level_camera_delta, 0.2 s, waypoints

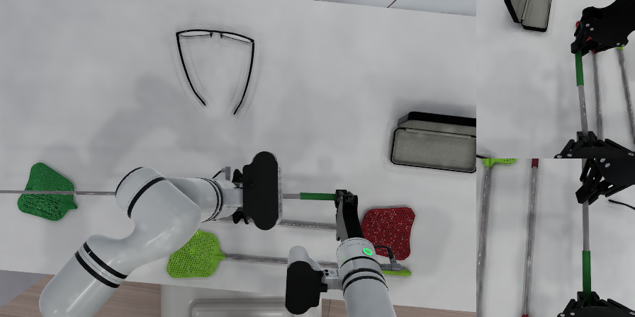R 162 770 -111, 3 90 44, 2 -44 90, 12. L 8 774 -106, 34 93 -11, -1 -11 -99, 9. Camera 860, -2 100 -5, 100 2 0

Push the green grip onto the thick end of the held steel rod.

R470500500500499501493 L500500500500500500491
